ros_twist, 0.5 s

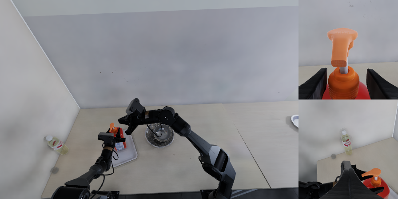R 253 178 451, 15 92 -36, 95 -23 -21, 0. L 341 272 232, 99 -8 -8, -8 -100 -1, 51. Camera -98 39 948, 70 1 -72, -1 -100 -3

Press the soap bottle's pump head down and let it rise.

right_twist: {linear: {x: 0.000, y: 0.000, z: 0.000}, angular: {x: 0.00, y: 0.00, z: 0.00}}
right_gripper: {position: 0.000}
left_twist: {linear: {x: -0.002, y: 0.001, z: 0.001}, angular: {x: 0.00, y: 0.00, z: 0.00}}
left_gripper: {position: 0.052}
